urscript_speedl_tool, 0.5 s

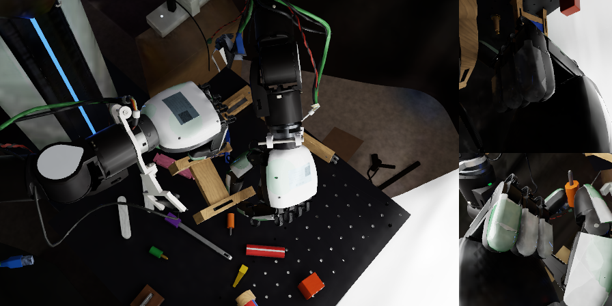R -53 690 346, 2 79 62, -87 31 -38, 10, tips 39 89 67, 39 54 71, 24 75 5, 40 72 -8, 55 70 -20. L 12 772 260, -78 57 -25, 47 27 -84, 14, tips 19 -91 79, 18 -50 80, 14 -73 18, 31 -73 7, 48 -74 -3. Camera 913, 0 91 41, 100 0 0

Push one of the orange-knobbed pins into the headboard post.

speedl(in_tool([-0.004, 0.024, 0.028, -0.10, -0.04, 0.00]), a=5) # right
rq_move(254) # right
set_thumb([0.000, 0.000, 0.000]) # right
set_index([0.000, 0.000, 0.000]) # right
set_middle([0.000, 0.000, 0.000]) # right
set_ring([0.000, 0.000, 0.000]) # right
set_little([0.000, 0.000, 0.000]) # right
speedl(in_tool([0.000, 0.000, 0.000, 0.00, 0.00, 0.00]), a=5) # left
rq_move(255) # left
set_thumb([0.000, 0.000, 0.000]) # left
set_index([0.000, 0.000, 0.000]) # left
set_middle([0.000, 0.000, 0.000]) # left
set_ring([0.000, 0.000, 0.000]) # left
set_little([0.000, 0.000, 0.000]) # left
